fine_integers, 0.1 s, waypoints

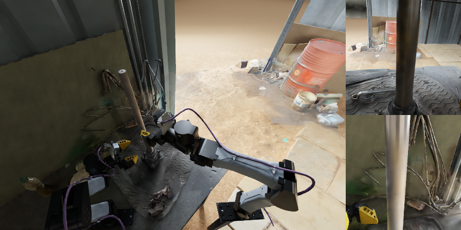R 260 76 397, 68 73 -8, 73 -68 7, 92. L 264 210 196, 50 -87 3, -87 -49 8, 92. Camera -126 -5 871, 67 -1 -74, -5 -100 -3
26023,7618,39651,-18104,-8621,-17187,9210,26374,21034,19607,15698,-8249,15407,9247

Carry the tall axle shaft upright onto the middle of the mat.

24647,7381,40185,-18007,-8029,-16103,9273,25652,20854,17456,16257,-7436,14174,9300
